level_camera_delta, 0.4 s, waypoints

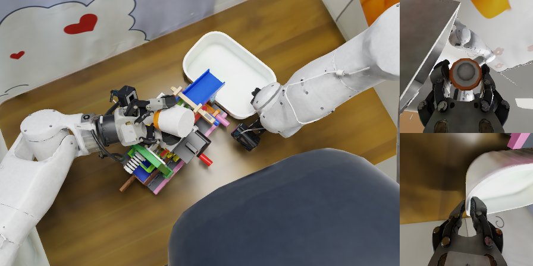R 172 978 303, 2 94 35, -75 -22 62, 11. L -49 718 190, 98 1 20, -11 -79 60, 65. Camera 1030, 0 98 21, 100 0 0

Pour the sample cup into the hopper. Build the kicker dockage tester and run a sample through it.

R500492498500500500516 L510490488521507523460
